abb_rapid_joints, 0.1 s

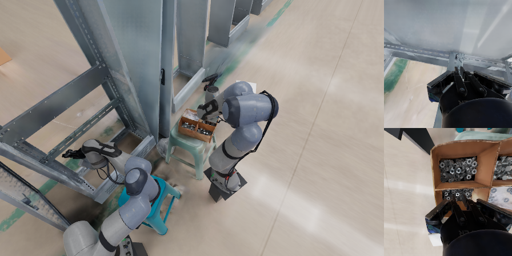R joints 4 -12 -30 -161 -13 151 44, 338 -533 84, 0 0 -100, 85 53 0, 27. L joints 93 -83 -107 -124 16 156 -34, 636 407 132, 50 85 -16, -5 21 98, 14. Camera -227 20 1208, 44 -31 -84, -58 -82 0
T_ROB_R: MoveAbsJ [3.6,-11.6,-29.9,-161.4,-13.0,151.3,43.5], vmax, fine, tool0;
T_ROB_R: g_MoveTo 27.1;
T_ROB_L: MoveAbsJ [93.5,-83.0,-107.3,-123.7,16.2,156.2,-34.0], vmax, fine, tool0;
T_ROB_L: g_MoveTo 13.9;

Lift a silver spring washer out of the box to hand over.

T_ROB_R: MoveAbsJ [4.0,-10.2,-30.4,-160.4,-11.9,151.5,42.8], vmax, fine, tool0;
T_ROB_R: g_MoveTo 26.8;
T_ROB_L: MoveAbsJ [96.7,-86.2,-107.3,-122.5,20.0,158.5,-37.8], vmax, fine, tool0;
T_ROB_L: g_MoveTo 0.0;
